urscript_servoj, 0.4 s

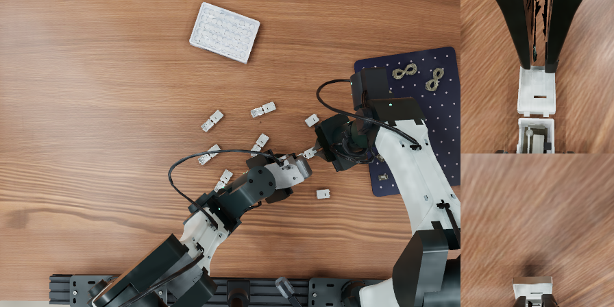R joints 6 116 75 -61 -21 66, 305 -161 32, -22 37 -90, -89 -46 2, 8. L joints -49 118 41 43 11 6, 278 -110 15, 40 -72 -56, -88 -48 0, 15. Camera 294 17 894, 0 1 -100, 2 -100 -1
servoj([0.1004, 2.0192, 1.3020, -1.0615, -0.3700, 1.1465]) # right
rq_move(234) # right
servoj([-0.8597, 2.0536, 0.7080, 0.7563, 0.1974, 0.1061]) # left
rq_move(215) # left

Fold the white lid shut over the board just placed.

servoj([0.0422, 2.0591, 1.3209, -1.0556, -0.3556, 1.0639]) # right
rq_move(243) # right
rq_move(241) # left
